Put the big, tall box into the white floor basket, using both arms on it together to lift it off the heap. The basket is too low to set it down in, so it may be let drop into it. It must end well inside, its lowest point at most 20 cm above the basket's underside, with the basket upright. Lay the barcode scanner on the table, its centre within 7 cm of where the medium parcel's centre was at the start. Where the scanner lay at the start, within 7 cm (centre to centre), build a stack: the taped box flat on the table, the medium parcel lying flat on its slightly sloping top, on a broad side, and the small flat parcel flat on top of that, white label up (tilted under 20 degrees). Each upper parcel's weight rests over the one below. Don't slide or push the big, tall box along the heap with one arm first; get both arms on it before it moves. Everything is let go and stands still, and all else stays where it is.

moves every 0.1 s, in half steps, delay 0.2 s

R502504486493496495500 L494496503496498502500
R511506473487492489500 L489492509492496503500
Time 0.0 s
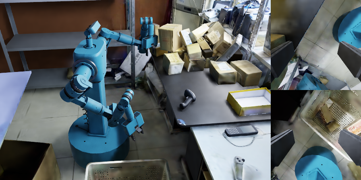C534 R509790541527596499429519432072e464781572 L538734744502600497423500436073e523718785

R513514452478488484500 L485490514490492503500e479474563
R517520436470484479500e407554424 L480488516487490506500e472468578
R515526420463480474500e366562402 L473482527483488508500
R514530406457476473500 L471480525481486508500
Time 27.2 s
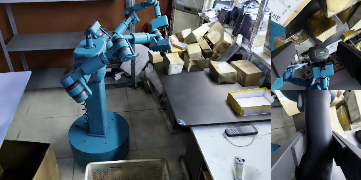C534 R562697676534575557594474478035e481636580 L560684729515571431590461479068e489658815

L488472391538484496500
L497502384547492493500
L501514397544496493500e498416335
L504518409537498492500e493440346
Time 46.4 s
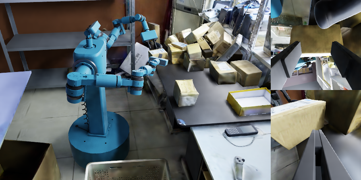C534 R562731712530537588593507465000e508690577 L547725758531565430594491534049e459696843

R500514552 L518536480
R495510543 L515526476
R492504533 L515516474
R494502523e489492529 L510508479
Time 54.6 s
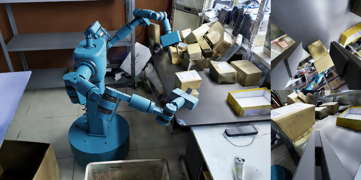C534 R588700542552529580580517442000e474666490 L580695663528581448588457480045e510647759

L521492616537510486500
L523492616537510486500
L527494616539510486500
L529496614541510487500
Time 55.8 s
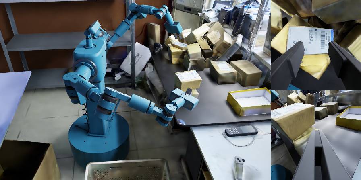C534 R587700542552529580580518442000e473666490 L599694738548585520563483424040e503639768

L506502519508502499500
L500502504
hold
hold
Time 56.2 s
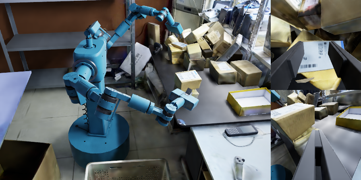C534 R587700542552529580580518442000e473666490 L601694746550582528560491420040e504640768

L505514511502498498495
L513530523504496496495
L515542530506496495490
L518548534505494493491
L517542526504496496500
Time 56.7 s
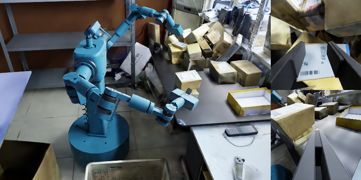C534 R587700542552529580580518442000e473666490 L603699749551580531561491421032e504641770

L516534518
L518530514
L518530514
L506522503
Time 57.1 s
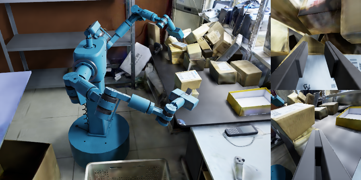C534 R587700542552529580580518442000e473666490 L607707754552578534562492422027e507644773

L493514495500498500500
L483508488500494500500
L474504483500490502500
L474502481500490502500
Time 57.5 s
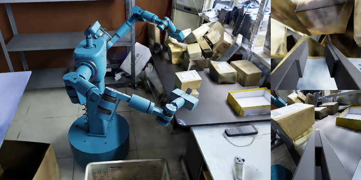C534 R587700542552529580580518442000e473666490 L608711755552578535564491424027e508646773

L474504481500492500500
L474504479498492500500
L474502479498492502500
L474502479500492502500
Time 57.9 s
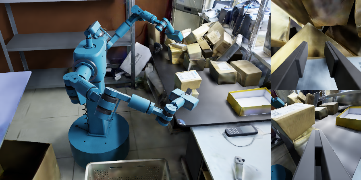C534 R587700542552529580580518442000e473666490 L602711751549578538570490430027e507644769

L476504481500490502500
L478504480500492502500
L478504480500494500500
L478502480500492500500
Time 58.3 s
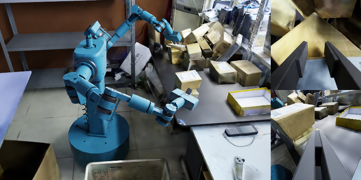C534 R587700542552529580580518442000e473666490 L597711747545579542576491435027e507642765

L480502482500492502500
L493490493
L503476506
L485462490494502501500
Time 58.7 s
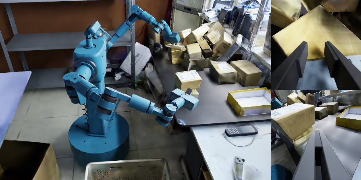C534 R587700542552529580580518442000e473666490 L592712744542579544579491440027e506640761

L464450470490504503500
L462460480475514509500
L465476492457522515500
L466484502451524515506
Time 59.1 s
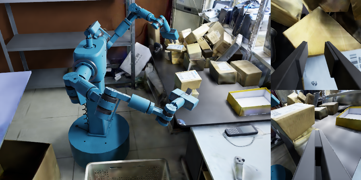C534 R587700542552529580580518442000e473666490 L588704740541583536577489437027e502638765

L466488502451528515506
L468492505455532513506e479538605
L468496505457534511500e482548597
L471500507457534509506
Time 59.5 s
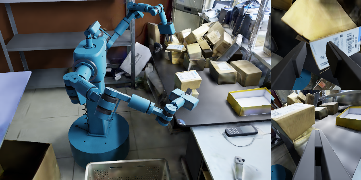C534 R587700542552529580580518442000e473666490 L580701739534594497565475428033e498642788

L475504507456536507505
L477512509458538503506
L481518508458536501500
L487522509455530495505
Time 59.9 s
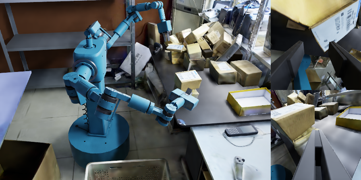C534 R587700542552529580580518442000e473666490 L573701740522588458544453424042e495656807

L493524509451526489500
L495524507450520485500
L499526508450514481500
L501524508449510479500
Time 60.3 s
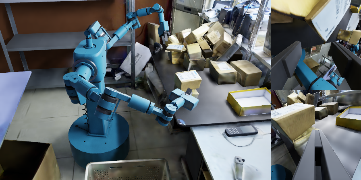C534 R587700542552529580580518442000e473666490 L570705741513566426523425438048e493675819

L503522506449504479500
L503520506456500481500
L503520506464498484500
L502514504475498489500e489580507
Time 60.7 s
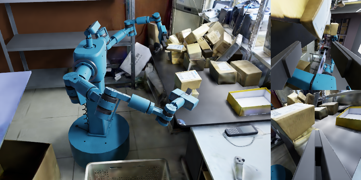C534 R587700542552529580580518442000e473666490 L570708741515530406503405470048e488695828

L500512502481500492500
L500508498491500495500
L500504498
hold
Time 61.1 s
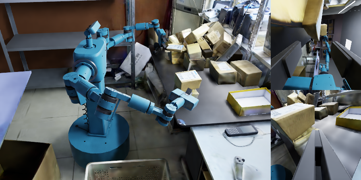C534 R587700542552529580580518442000e473666490 L571710742519511402495401487048e485708830

hold
hold
L502502484498488502500
L505502469498474502500
L502506460498468502500
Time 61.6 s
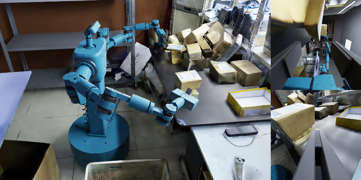C534 R587700542552529580580518442000e473666490 L572710741521511403495401488048e484709831

L503506451498462502500e454514523
L499506456500478502500e481516508
L502504466500492498500
L509504471
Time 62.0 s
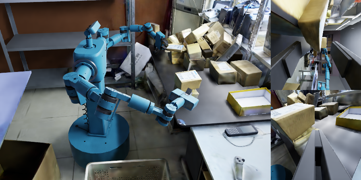C534 R587700542552529580580518442000e473666490 L573711732544510411500401488048e476711836

L509504473
L511502475
L512502477e521514486
L507502487500500500460e511516491
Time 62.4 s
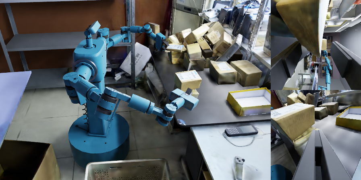C534 R587700542552529580580518442000e473666490 L576712726547510412499401489048e478711834

L499502494500502500460
L500502500500500502465
L500500500500500500476
L500498500500500500477
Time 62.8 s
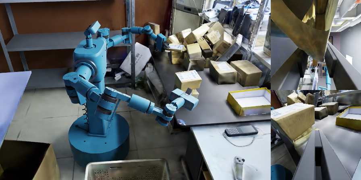C534 R587700542552529580580518442000e473666490 L577712724546510412500401488024e480713833

L500500500500500500477
hold
hold
hold
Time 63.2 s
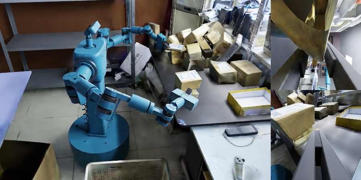C534 R587700542552529580580518442000e473666490 L577712724546510412500401488024e480713833

hold
L496486498
L492474497
L479462492
L468454487
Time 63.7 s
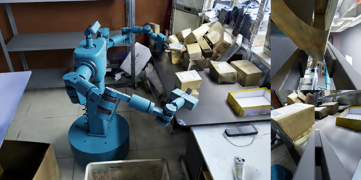C534 R587700542552529580580518442000e473666490 L576710723546510412500401488024e480712833

L468446469500504500490
L472444451500506500490
L483444423502512500490
L493446402502518502490
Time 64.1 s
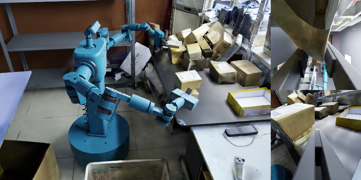C534 R587700542552529580580518442000e473666490 L570700719545510411501401489024e481706833

L496446392500516502490
L496448390502516500490
L496450390502516500490
L498452388500512502490
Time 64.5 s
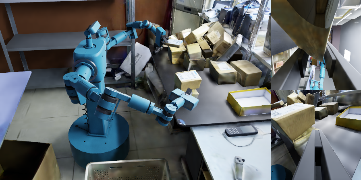C534 R587700542552529580580518442000e473666490 L568689697534511407501401488023e494697823

L495454386500512502490
L495456386500512500490
L495460386500508500490e545444415
L495464384500508500490e538442409
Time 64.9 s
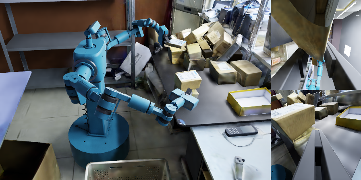C534 R587700542552529580580518442000e473666490 L568678673525512404501401488023e508686807

L495466384
L495470382
L495480380
L497486380502500502490
